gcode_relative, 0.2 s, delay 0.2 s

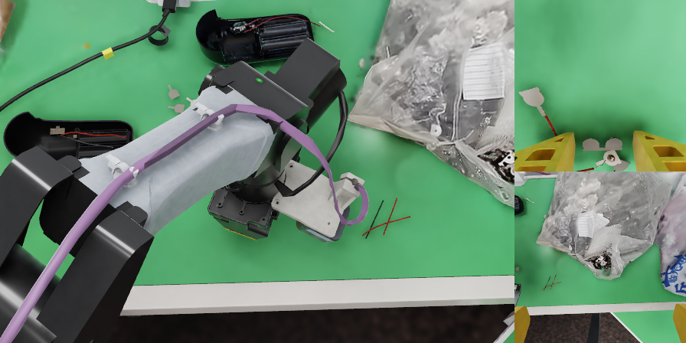R 277 -277 307, 46 -1 -89, -2 -100 0, 93. L 278 6 12, 0 1 -100, -93 38 0, 35. Camera 18 1 856, 33 0 -94, -3 -100 -1

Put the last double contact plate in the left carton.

T2 G91 G1 X0.6 Y-0.4 Z3.7 A0.0 B0.1 C0.1 S0.0
